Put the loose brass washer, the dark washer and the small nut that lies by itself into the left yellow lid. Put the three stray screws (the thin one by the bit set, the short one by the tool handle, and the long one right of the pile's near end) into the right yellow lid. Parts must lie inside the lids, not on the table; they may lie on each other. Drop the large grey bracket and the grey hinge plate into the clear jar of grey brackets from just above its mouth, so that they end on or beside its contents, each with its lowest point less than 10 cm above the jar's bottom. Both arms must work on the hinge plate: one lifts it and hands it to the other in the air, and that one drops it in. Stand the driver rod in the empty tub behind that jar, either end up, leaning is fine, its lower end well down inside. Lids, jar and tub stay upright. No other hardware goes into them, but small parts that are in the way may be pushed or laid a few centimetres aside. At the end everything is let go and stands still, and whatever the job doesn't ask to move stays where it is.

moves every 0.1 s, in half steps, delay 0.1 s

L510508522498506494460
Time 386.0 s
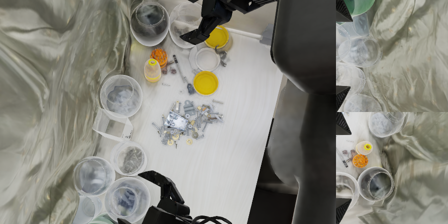C578 R508697353445583512516497599103e618642328 L474696241426558534541499591104e594624189

L521518544497514488460
L522516562498518486460e455522459
L522518569498518484475e444530458
L521514567498520486491
L519514567498520486500
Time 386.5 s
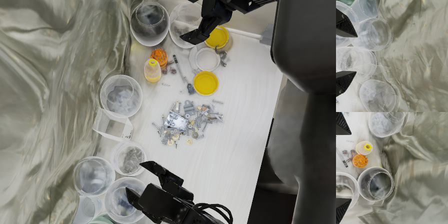C578 R508697353445583512516497599103e618642328 L480702253439569540551495586061e587629184

L521518567498520484500
L519514565498518486500
L518518563499516488500
L521524565498516486500
L521526558496514487500
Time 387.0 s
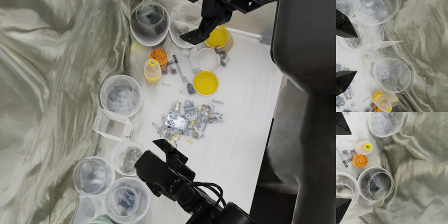C578 R508697353445583512516497599103e618642328 L488709268457578546563489577060e576639187

L518528557492500488500
L522536556486490487500e483542578
L522528554488488489500e488534574
L521530550487488491500
L526542549485486490500
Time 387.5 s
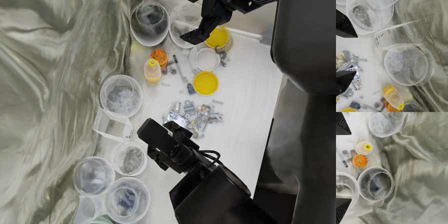C578 R508697353445583512516497599103e618642328 L494718279465587535559491580060e570649202

L528538548487488489500
L527540542486488487500
L526548540483486486500e458520543
L521546536487488489500
L512552526486492487500
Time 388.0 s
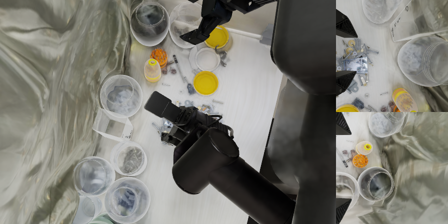C578 R508697353445583512516497599103e618642328 L502730288472595517548498588060e567653219

L519556530488494479500
L507548525489496482500
L494540516490496488500
L498536513492496488500
L498532509495496489500
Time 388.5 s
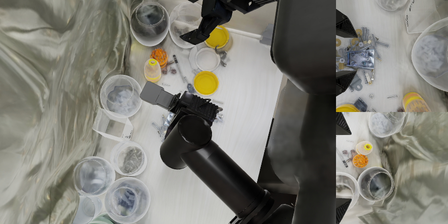C578 R508697353445583512516497599103e618642328 L506742294487599506543500590060e553657224

L496526509495498491500
L500522506496500493500e460504505
L497516505496500495500
L496512499
L497510503499498496500
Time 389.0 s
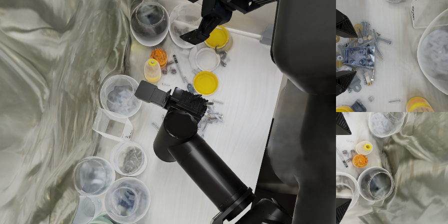C578 R508697353445583512516497599103e618642328 L507748295494600502541500591060e543658226

L499512504498498494500e463502494
L499514504498498494500e456500492
L490514495
L493506498
hold
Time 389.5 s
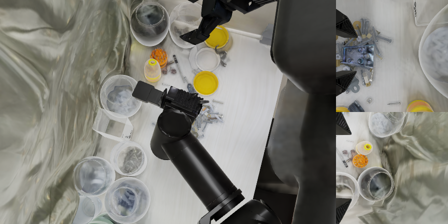C578 R508697353445583512516497599103e618642328 L507751296498600501540500592060e538658226

hold
hold
L504516499498500499500
L508526498
L509522502
L505518503e472500489
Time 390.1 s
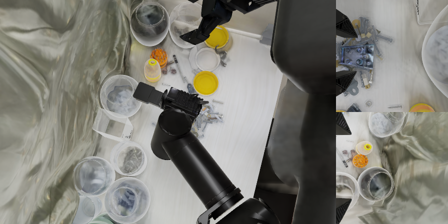C578 R508697353445583512516497599103e618642328 L507754295498600500540501592060e536658227

L503516503e465498487
L493518490
L496516495
L499514498
L500512500e478498496
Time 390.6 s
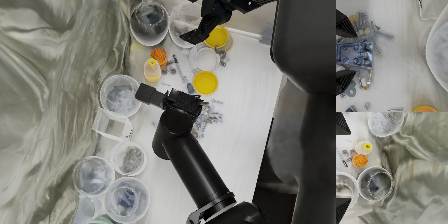C578 R508697353445583512516497599103e618642328 L508758296498600500540500592060e532658226

L501512502e474496495
L494508495499502502466
L497502497500502500466
L499502496500500500474
L499506490498500501484
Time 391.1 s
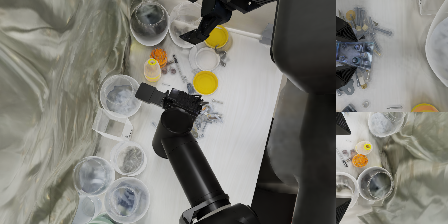C578 R508697353445583512516497599103e618642328 L508760297499600502540499591043e529657225

L501506489498500499484
L501504489498500499484
L501504489
L502504491
L502504491
L502504491
L502504491
L502504491
L502504491
L502504491
L502504491
L501478489499500502490
L503454489501498504490
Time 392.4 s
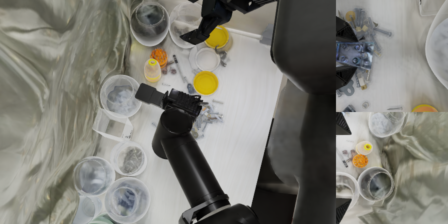C578 R508697353445583512516497599103e618642328 L508759296498600501541500591043e529657224

L504426491511494516490
L503414482518490526490
L510414464520488526490e555488388
L515420452518490526490e551478389
L507424444517490529490
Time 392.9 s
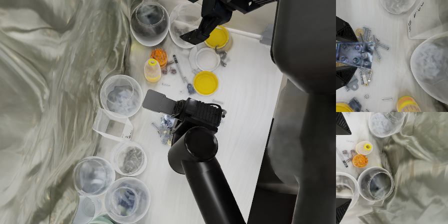C578 R508697353445583512516497599103e618642328 L506740291479597511533496594043e539656206

L509426443515490525490
L502436443507486525490
L495444447499484527490
L491450448498482528490
L485452448499482527490e553476474
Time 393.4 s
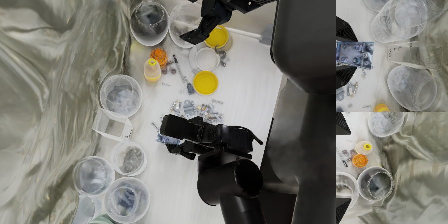C578 R508697353445583512516497599103e618642328 L502722277451586513521498598043e550649187

L483454447499482525490e554476478
L480456445499480525490
L474456447498480528490
L474458447498482528490
L474460447498482528490e545482497
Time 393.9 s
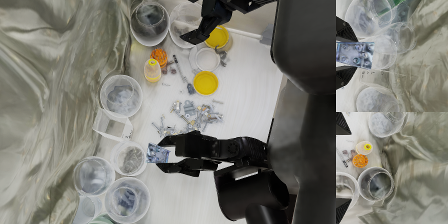C578 R508697353445583512516497599103e618642328 L494710264428569501504503600043e559644182

L474460445498480528490e551482502
L473466443499478525490
L467472445497480526490
L475484465499488517490e529494513
L472488467499488517490e535496519
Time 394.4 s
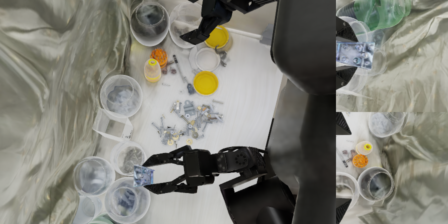C578 R508697353445583512516497599103e618642328 L485700251414549487487504599043e566642182

L465484450498482523490
L473492464498488515490
L467500466498490515490
L454498457500486521490e512514534
L460502464499488517490e516510533
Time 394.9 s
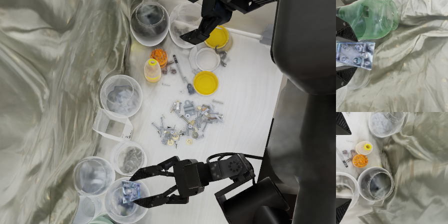C578 R508697353445583512516497599103e618642328 L477698241409534478477502597043e569643186

L478522475500492506490
L482534482
L479532485
L482524488
L485518492
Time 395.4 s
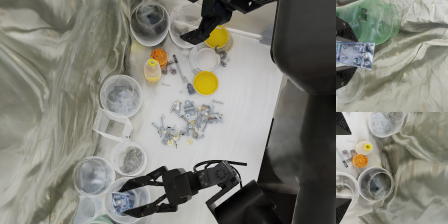C578 R508697353445583512516497599103e618642328 L471704235408529474473501596043e569645190

L488514493
L491508496
L496508499
L496510501
L496512501
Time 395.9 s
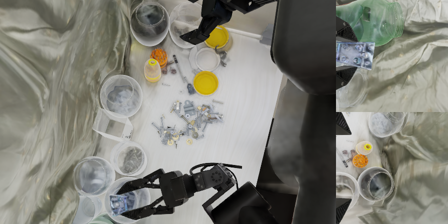C578 R508697353445583512516497599103e618642328 L470708234408529473473501596043e567647192

L496512501
L499508502
L499504502
Le492502494
L497498503e492500494
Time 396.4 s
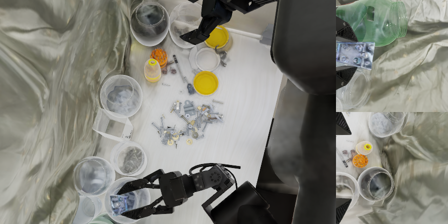C578 R508697353445583512516497599103e618642328 L470711234408529473472501596043e567648193

L497496503
hold
hold
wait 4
L500500500500500500517
L500500500500500500517
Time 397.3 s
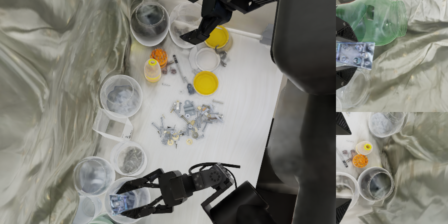C578 R508697353445583512516497599103e618642328 L469710234408529473472501596043e566648193

L500500500500500500514
L500500500500500500506
hold
hold
hold
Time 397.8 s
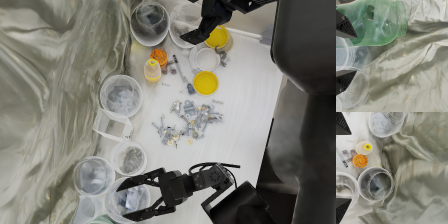C578 R508697353445583512516497599103e618642328 L469710234408529473472501596058e566648193

hold
L524494510496508495500
L550488521491514492500
L567486529488518489500
L568488535488518489500
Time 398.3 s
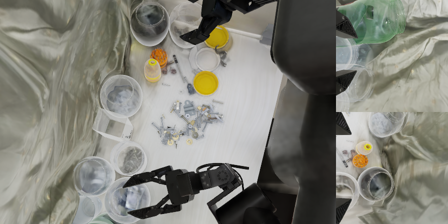C578 R508697353445583512516497599103e618642328 L475708237408531478479506598058e568645189

L566484535488518489500
L543492521491510492500
L530490531491516490500e520482490
L528488548486526487500e516480483
L530500547487528485500
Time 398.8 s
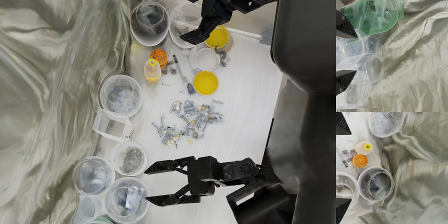C578 R508697353445583512516497599103e618642328 L486705246408538489495517598058e572640184

L529520542487530483500
L526530534485530484500
L526532532485530484500
L523536531485530484473
L523536529487530483473
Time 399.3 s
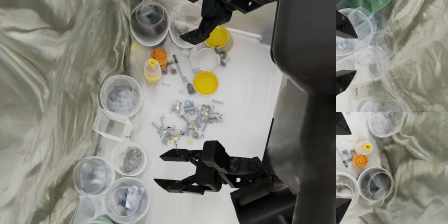C578 R508697353445583512516497599103e618642328 L494712256415552507525529593055e570637179

L522536527487530483479
L522534527485530485492
L522536527484526482500
L523540529485524477500
L520536532487522477500
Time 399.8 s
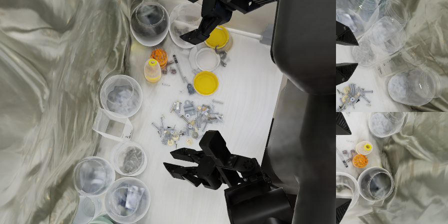C578 R508697353445583512516497599103e618642328 L501723263429568519553534578032e564639177

L519536530485520477500
L518534532485520477500e484532538
L518536534485520475500
L515536531485518475500
L512536534487518477500
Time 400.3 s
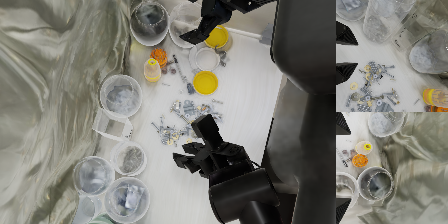C578 R508697353445583512516497599103e618642328 L509734269452585519575529560032e558646184

L508532527487524483500
L504526522488528487500
L501520516489532491500
L498516513490534493500
L498516509490536493500
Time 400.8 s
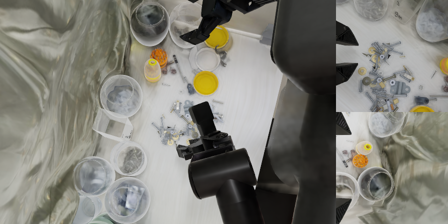C578 R508697353445583512516497599103e618642328 L514741274470594518590522537032e545652192

L496518507490534495500
L493518506488534495500
L495518506488536493500
L492518509490536495500
L489520505488536495500
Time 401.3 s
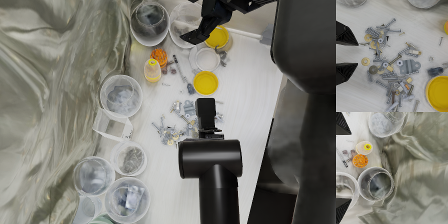C578 R508697353445583512516497599103e618642328 L516746276484597516599516504032e526653197

L490520503488534495500
L487514506491530496500
L490510507495522497500
L490508507495520497500
L495512504493522496500
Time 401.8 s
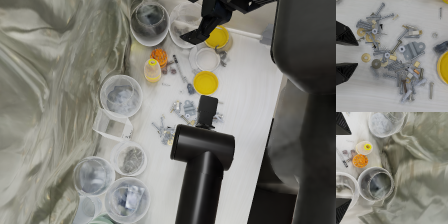C578 R508697353445583512516497599103e618642328 L516751276493599511597509478032e510650204

L493512506493524496500
L491508507496518499500e455482532
L489506505498512501500e465484525
L489502505498508501500
L494500502
